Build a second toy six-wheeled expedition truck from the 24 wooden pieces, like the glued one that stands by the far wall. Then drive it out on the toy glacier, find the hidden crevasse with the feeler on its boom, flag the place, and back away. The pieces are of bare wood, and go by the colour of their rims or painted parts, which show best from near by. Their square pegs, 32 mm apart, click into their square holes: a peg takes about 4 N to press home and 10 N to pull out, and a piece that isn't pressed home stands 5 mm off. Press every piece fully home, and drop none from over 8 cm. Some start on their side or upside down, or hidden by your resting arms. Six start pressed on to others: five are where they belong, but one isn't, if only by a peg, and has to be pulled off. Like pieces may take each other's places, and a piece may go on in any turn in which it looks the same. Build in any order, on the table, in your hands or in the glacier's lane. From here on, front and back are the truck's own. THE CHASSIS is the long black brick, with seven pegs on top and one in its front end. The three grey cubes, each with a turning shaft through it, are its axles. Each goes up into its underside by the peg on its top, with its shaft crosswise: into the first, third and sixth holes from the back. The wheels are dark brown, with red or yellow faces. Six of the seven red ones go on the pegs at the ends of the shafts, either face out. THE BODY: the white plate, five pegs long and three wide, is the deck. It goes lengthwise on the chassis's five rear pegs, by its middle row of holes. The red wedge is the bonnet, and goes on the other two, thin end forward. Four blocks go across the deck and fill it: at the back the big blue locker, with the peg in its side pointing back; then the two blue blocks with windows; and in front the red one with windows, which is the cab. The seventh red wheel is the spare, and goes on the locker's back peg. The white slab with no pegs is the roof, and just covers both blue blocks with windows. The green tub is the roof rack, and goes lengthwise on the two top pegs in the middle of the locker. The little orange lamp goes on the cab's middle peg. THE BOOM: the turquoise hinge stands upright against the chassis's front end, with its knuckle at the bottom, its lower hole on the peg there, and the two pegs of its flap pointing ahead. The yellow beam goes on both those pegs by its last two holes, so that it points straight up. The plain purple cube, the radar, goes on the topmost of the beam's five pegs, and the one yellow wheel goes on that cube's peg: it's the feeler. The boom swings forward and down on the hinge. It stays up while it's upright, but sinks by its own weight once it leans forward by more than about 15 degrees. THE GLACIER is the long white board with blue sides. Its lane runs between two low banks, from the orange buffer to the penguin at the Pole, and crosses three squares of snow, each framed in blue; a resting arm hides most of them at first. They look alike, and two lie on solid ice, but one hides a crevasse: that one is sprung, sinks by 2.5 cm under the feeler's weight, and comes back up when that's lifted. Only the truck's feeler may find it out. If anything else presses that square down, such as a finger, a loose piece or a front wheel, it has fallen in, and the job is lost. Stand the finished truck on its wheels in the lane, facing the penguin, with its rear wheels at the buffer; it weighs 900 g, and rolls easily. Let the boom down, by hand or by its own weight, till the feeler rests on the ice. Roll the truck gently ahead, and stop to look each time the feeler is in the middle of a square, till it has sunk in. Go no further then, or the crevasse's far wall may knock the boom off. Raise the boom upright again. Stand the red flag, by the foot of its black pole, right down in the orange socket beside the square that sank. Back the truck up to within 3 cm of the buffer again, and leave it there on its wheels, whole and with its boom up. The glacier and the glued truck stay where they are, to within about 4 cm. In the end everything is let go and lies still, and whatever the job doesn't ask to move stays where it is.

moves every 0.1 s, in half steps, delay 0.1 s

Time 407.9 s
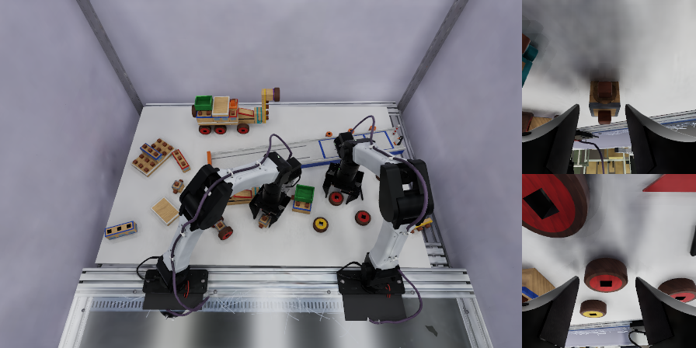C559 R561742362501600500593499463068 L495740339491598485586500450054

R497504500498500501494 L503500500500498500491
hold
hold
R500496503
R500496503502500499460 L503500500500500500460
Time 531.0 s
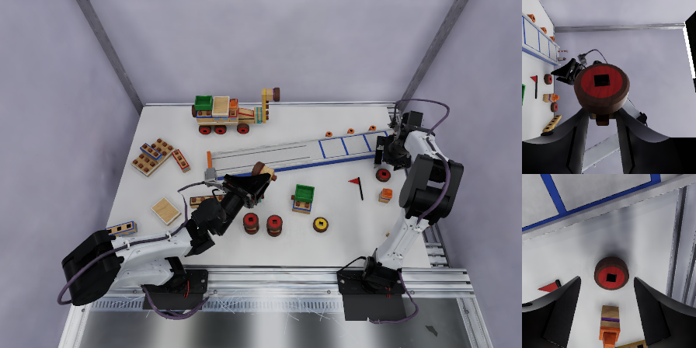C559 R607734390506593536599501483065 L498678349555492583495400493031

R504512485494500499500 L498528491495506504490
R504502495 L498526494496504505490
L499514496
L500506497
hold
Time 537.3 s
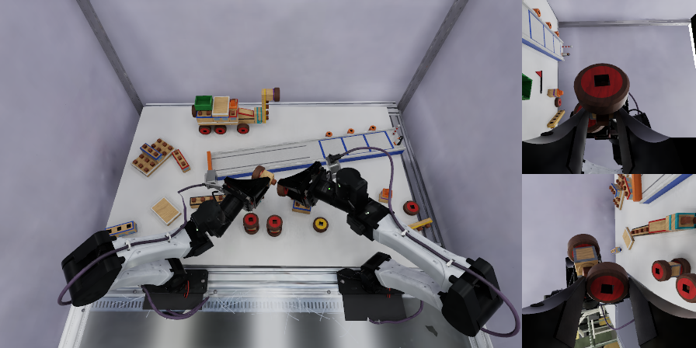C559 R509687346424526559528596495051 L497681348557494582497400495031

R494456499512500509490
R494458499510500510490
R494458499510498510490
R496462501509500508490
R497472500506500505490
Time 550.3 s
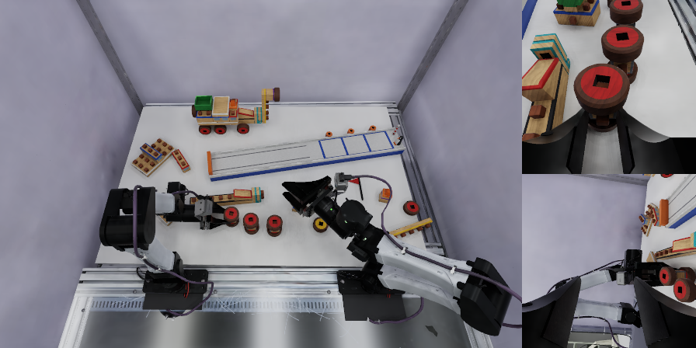C559 R510683342435498576507599508065 L467734340598519505503509400031

R500496500 L505500469480500493490
R500496500 L505500469480500493490
L504500472481500494490
L503500473481500494490
L503500478482500496490
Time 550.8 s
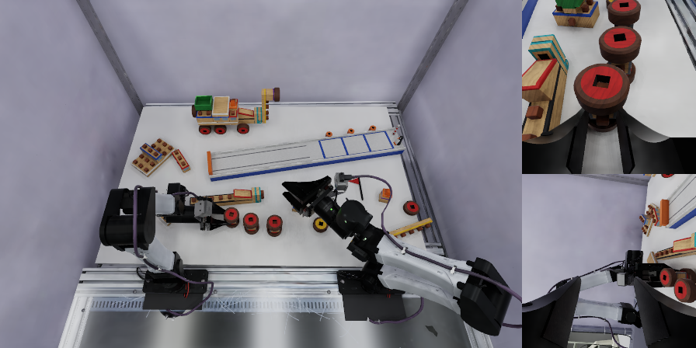C559 R510682342435498576506599508065 L467734339598517505503508400031

L501498484488500497490
L501498492493500498490
hold
L500498503
L499498506
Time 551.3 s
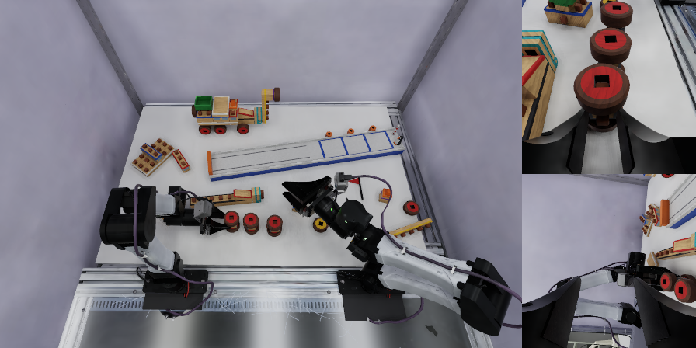C559 R510682342435498576506599508065 L467734336599516503503499400031

L499498506
L500498507
L500498507
L500498507
L500498507
L500498507
L499498506
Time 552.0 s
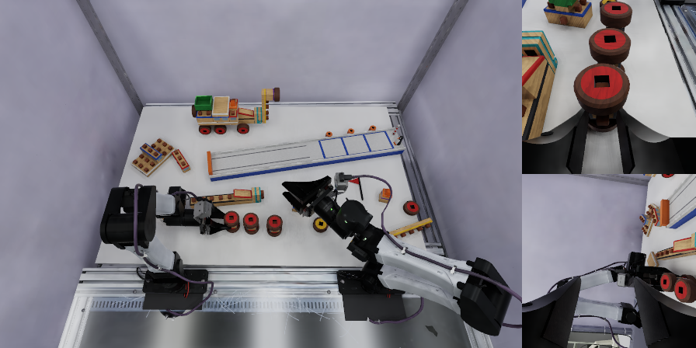C559 R510682342435498576506599508065 L467735336599516503503500400031

L501498504
L500498503
L500498503
hold
hold
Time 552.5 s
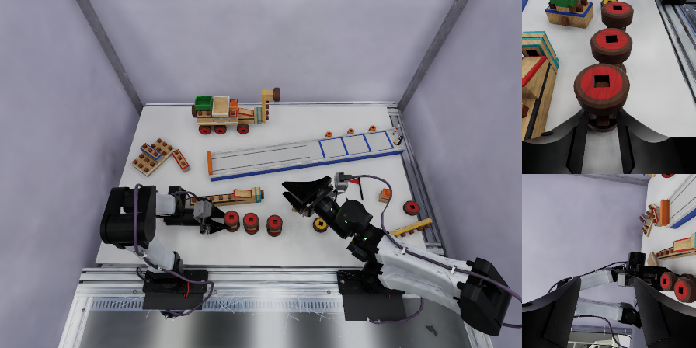C559 R510682342435498576506599508065 L467735336599516503503500400031

R495516486511488482500 L500498503501500502530
R489532476521476462500 L500498503501500502530
R491548464536466444500 L500498503501500502528
R492562459544458432500
R494568455555452427490 L488486484492502509500
R495572454560448426490 L478476467483504517500
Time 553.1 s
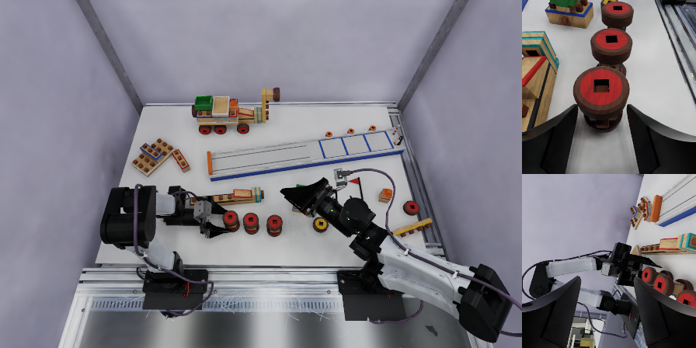C559 R510686340427501568524594525064 L467734336599516503503500400060

R494570455566444428493 L467462469481502529500
R492564456571440435500 L463460470481502539500
R490556463577436443500 L461458471483502547500
R486552468581434448500 L457458475484502552500
R481548474585434457500 L450482480471504561500
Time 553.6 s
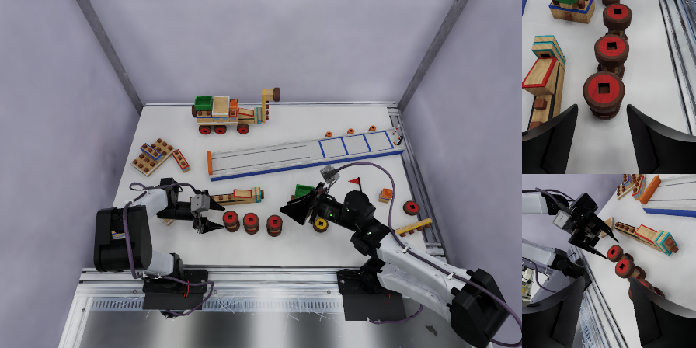C559 R510696335412511545541563566055 L462725337595532504504502400060

R479540478589432466500 L443506483462508570500
R473538487592434477500 L437532492453508585491
R470534497594434485500 L430544500453508597491
R466544501585440494500 L428544514461502606493
R466554505577446500500 L424540529471498611500
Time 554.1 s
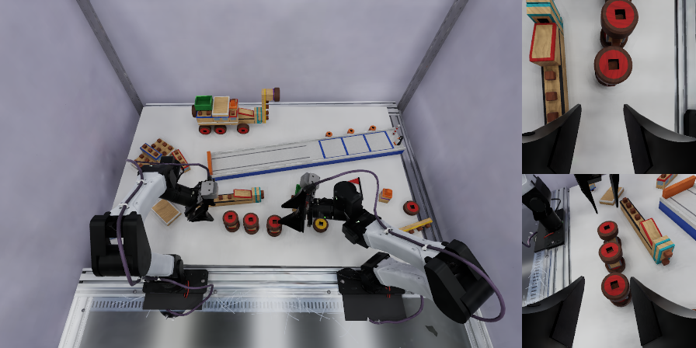C559 R506708333403517516519520596055 L454723340574567494501491400051

R478568497547462500500 L427530546485490611500
R492578489523476498500 L431522561497486610500
R501550484510486500500 L445516570509482600500
R507532480504490499500 L458510578519482590500
R509516478503492500500 L471518561520488567500
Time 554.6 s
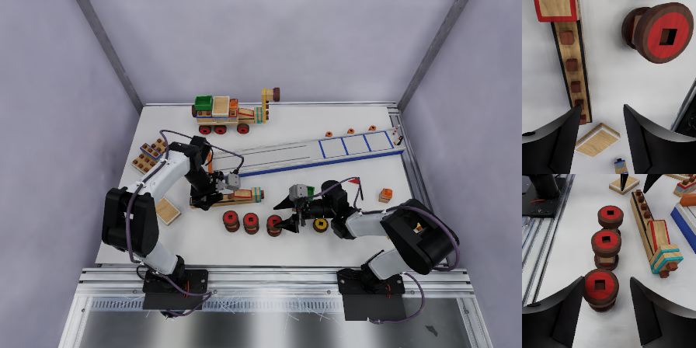C559 R502720335402517502502499600055 L448726351526596492508489401051

R507512480 L482524546516494548500
R510516480496496498500 L481520529511496532500
R512520479495496496500 L485512521508498521500
R510520480494496495500 L487506517506498515500
R506512488 L491504512506500511500
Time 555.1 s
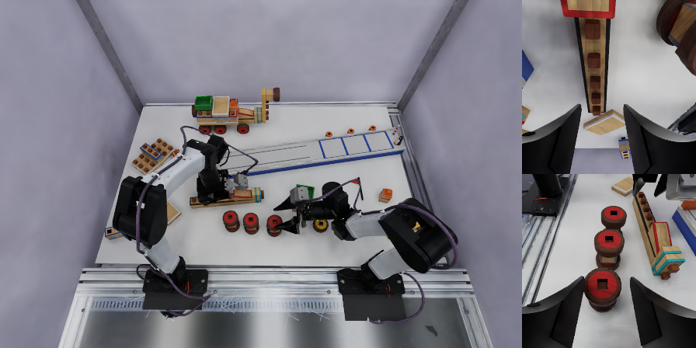C559 R502720334401516501500497600055 L446729356504600497512497401051

R502506493 L493504510504500509500
R502504496 L494504509503502508500
R503502498 L496506508503502508500
R502502499 L496504505
L498502504
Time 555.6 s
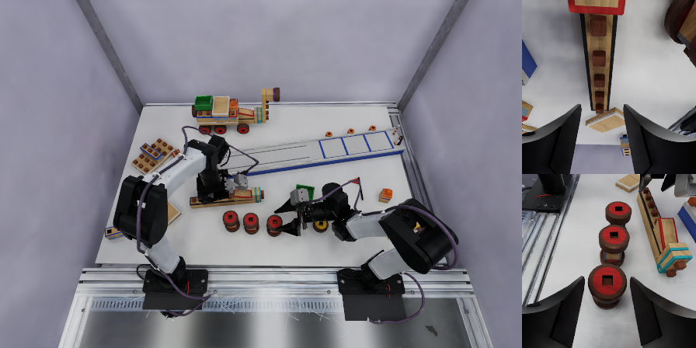C559 R503721332402517499499498600055 L445729357501600499512499401051

hold
hold
hold
hold
R503520500
R506542501503502500500
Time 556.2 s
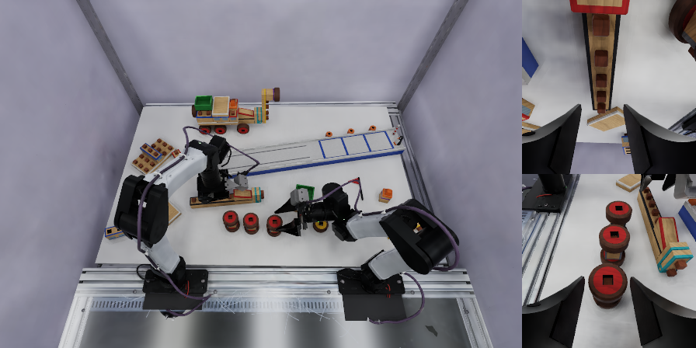C559 R503721332402518499499499600055 L445729358499600500512500401051

R504564502
R500572503
R494548509509500506500
R491524512514500509500
R491498512516500511500 L497520502
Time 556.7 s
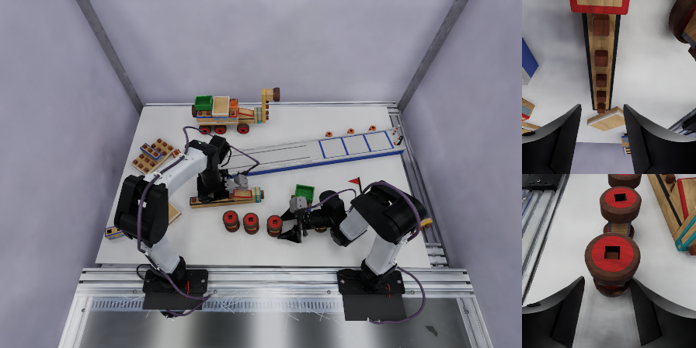C559 R505735331402521499500503600055 L445729358499600500512500401051

R493492508512500509500 L494538505499502498500
R495488506510500507500 L494538505
R495490506506500505500 L488546497
R497496502 L484546492
L480546490
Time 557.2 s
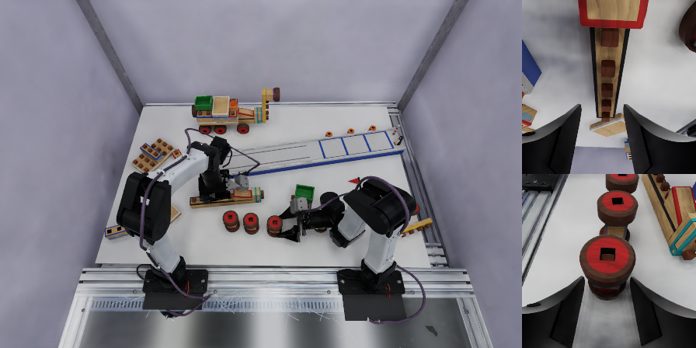C559 R504735332402518500500499600055 L445733359500600501512501401051

L483544490
L486538491
L488530491
L489528488
L488528487
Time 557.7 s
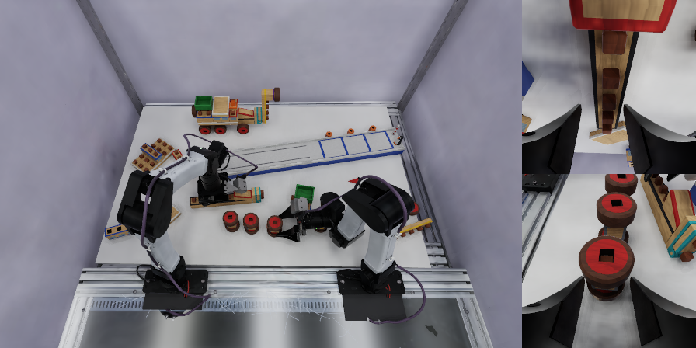C559 R504735332401517500500497600055 L444738360500600501512501401051

L485532484
L485530484494502502500
L486526485494502502500
L489520486
R500500500499500498488 L489516486496502501490
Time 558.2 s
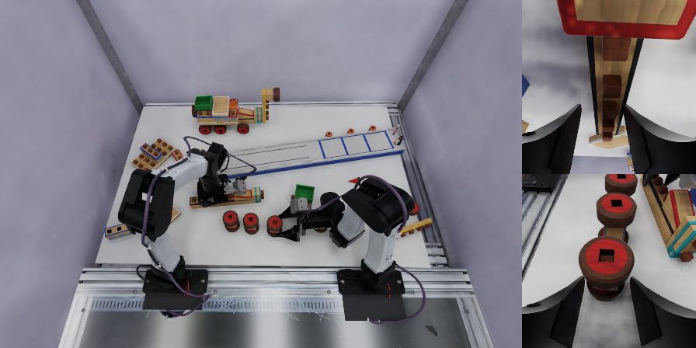C559 R504735332401517500500497600055 L443741360500600501512501401051

R500500500499500498488 L489514486496502501490
R500500500499500498491 L488514484494502502493
L488512484
L491512484
L494508489
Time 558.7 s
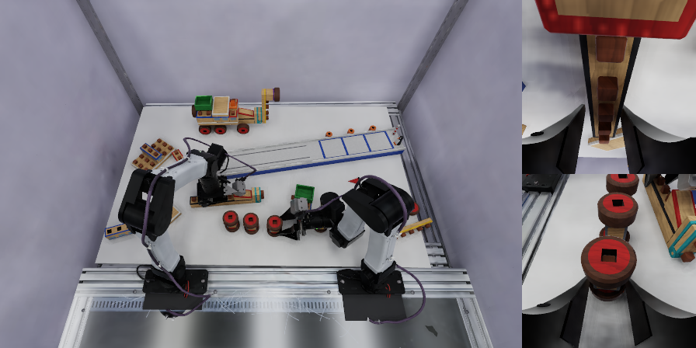C559 R504735332401517500499498600044 L442742359500600500512500401042

R500500503500502500460 L499504496499500498460
R500500503502502499460 L500500500499500498460
R501500504503502500468 L500500500499500498471
R501500504503502500468 L500500500500500500470
R501500504500502500468 L500500500500498500470
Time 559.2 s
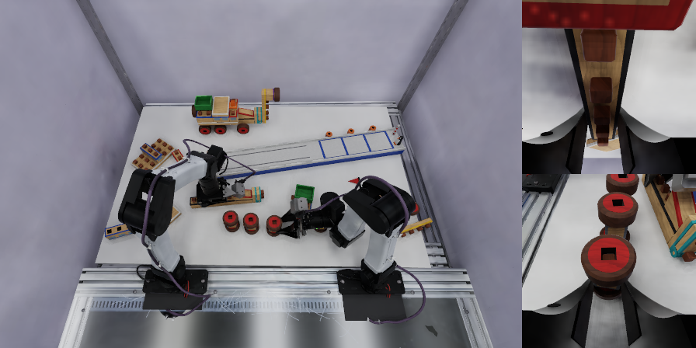C559 R504735332402517500499498600032 L442743358499600499510499401031

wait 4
L498476484493498498490
L496454471486498498490
L522418466481500481490
L548384464477500465490
L587358476479502438490
L611348478481504417490
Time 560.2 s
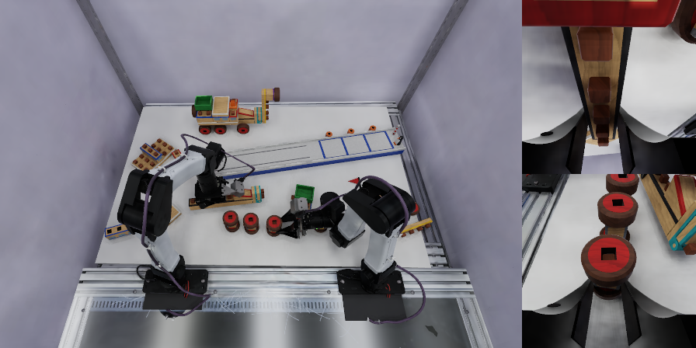C559 R504735332402517500499498600032 L444736355505599490510489401031

L615356480483502403490
L613364481486502394490
L607370503499496388490
L603368528514490385490
L599366556531484387490
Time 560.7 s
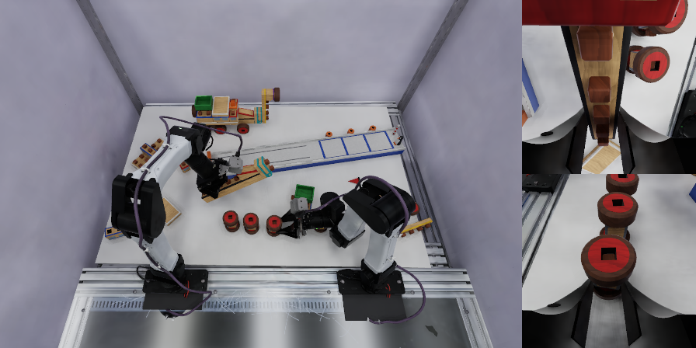C559 R504735332402517500499498600032 L458718356552584484505478403031

L597364580547480388490
L607362567550482396490
L617356550547484403490
L631338512539494411490
L641318482534504418490
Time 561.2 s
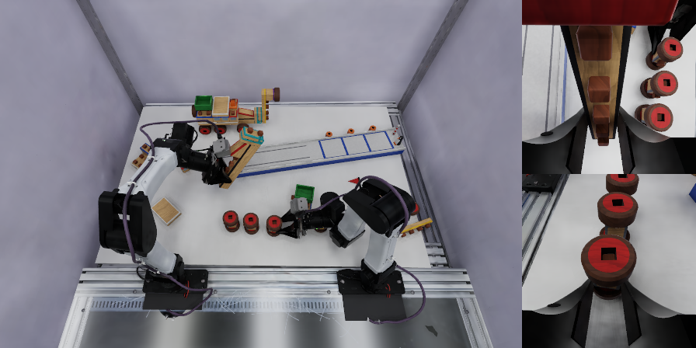C559 R504735332402517500499498600032 L471706365587549509515492402031

L641308445526516424490
L631308418519522429490
L603326407514524438490
L578344407511522447490
L562380426511520462490
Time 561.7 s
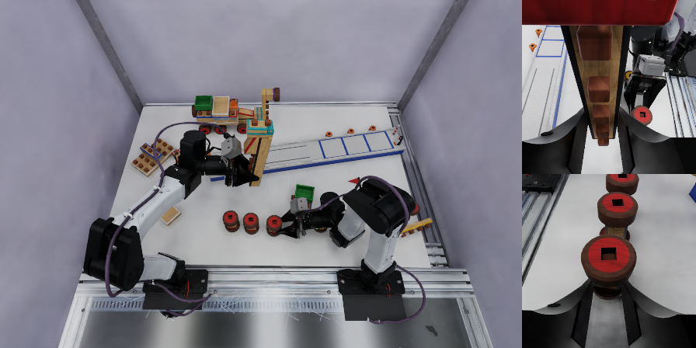C559 R504735332402518500499498600032 L493686355598515508509494401031

L558412440510518473490
L540436463511512482490
L523450481509506486490
L509460496510500490490
L504462499510498490490
